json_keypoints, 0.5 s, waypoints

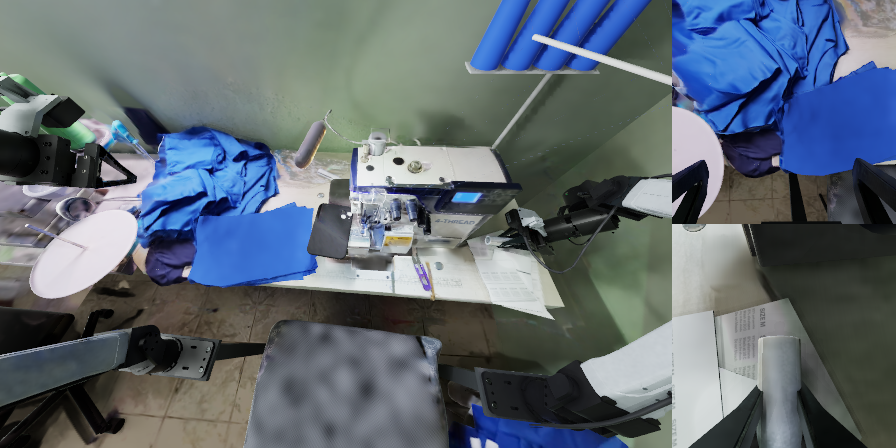R 346 -431 32, 4 58 -81, 100 -8 -1, 20. L 278 447 314, 46 1 -89, 1 -100 0, 98. Camera 62 -3 566, 50 8 -86, 9 -100 -4
{"right": {"points": [341.6, -500.3, 130.1, 326.2, -429.3, 32.6, 366.4, -432.5, 32.2]}, "left": {"points": [222.6, 445.7, 420.5, 278.4, 387.4, 313.8, 277.5, 505.6, 314.2]}}

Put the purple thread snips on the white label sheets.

{"right": {"points": [339.0, -498.5, 116.5, 312.1, -423.3, 22.3, 370.3, -427.7, 20.2]}, "left": {"points": [222.6, 445.7, 420.5, 278.4, 387.5, 313.9, 277.5, 505.7, 314.3]}}
